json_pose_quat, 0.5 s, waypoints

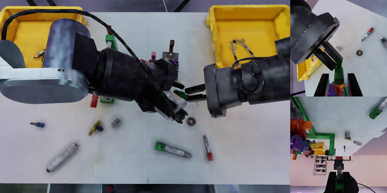R 265 -108 212, 0 78 -63, -100 0 0, 8. L 266 -71 231, 0 -80 -61, -70 43 -57, 27. Camera 143 3 602, 29 0 -96, 1 -100 0
{"right": {"position": [0.265, -0.108, 0.212], "rotation": [0.305, -0.638, 0.637, 0.306], "gripper": 0.008}, "left": {"position": [0.266, -0.071, 0.231], "rotation": [0.168, 0.340, -0.829, 0.411], "gripper": 0.027}}

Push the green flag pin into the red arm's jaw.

{"right": {"gripper": 0.000}, "left": {"position": [0.266, -0.074, 0.226], "rotation": [0.168, 0.344, -0.828, 0.409]}}
